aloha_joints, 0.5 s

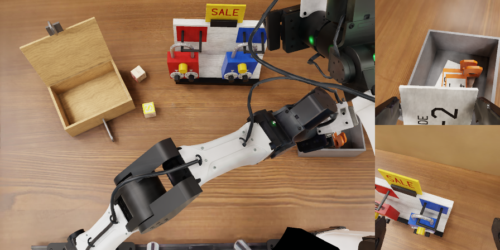R joints 10 85 92 -45 -5 -4, 419 -163 357, 76 22 -61, 27 -96 0, 90. L joints -61 128 97 -10 3 18, 288 -286 126, 32 -69 -65, -95 -26 -19, 62. Camera 12 24 910, 33 0 -94, -2 -100 -1
[-1.063, 2.232, 1.697, -0.175, 0.057, 0.309, 0.68, 0.170, 1.488, 1.612, -0.779, -0.080, -0.068, 0.99]

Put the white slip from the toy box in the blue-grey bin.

[-1.110, 2.347, 2.001, -0.330, -0.012, 0.265, 0.63, 0.170, 1.488, 1.614, -0.779, -0.080, -0.068, 1.00]
